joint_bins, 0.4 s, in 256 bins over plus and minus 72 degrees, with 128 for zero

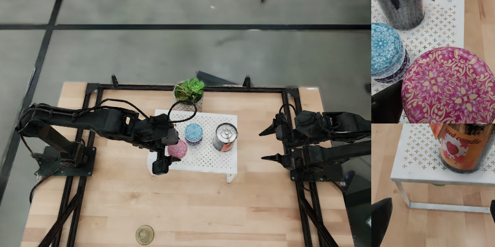R joints 0 39 50 -53 0 1, 2 -238 238, 0 74 -67, 100 -1 -1, 79. L joints -4 87 83 -46 -5 -5, -26 51 261, 2 -66 -75, -100 -3 0, 63. Camera -305 20 1041, 43 1 -90, 2 -100 0

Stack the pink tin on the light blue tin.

128 128 128 128 128 128 255 146 147 154 121 136 137 134
